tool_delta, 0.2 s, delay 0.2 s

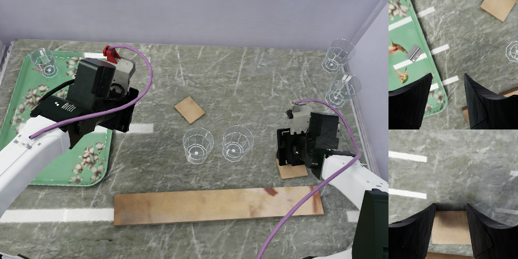R 315 838 354, -11 81 58, 98 0 17, 49. L -145 696 385, 23 75 62, 94 0 -34, 50. Camera 856, 5 89 45, 100 -6 0

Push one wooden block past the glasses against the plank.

R473502481493495511500 L500500500
